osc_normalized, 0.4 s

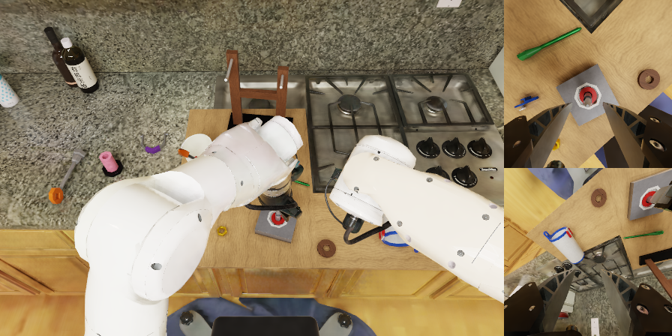R 377 -216 242, 43 -26 -86, 53 85 1, 43. L 409 -28 89, 7 -9 -99, -70 -71 1, 49. Camera -3 -2 877, 57 4 -82, 3 -100 -3

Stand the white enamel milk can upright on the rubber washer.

[0.010, -0.077, -0.162, -0.218, 0.073, 0.126, -1.00, -0.017, 0.064, 0.279, -0.002, -0.001, -0.002, -0.18]
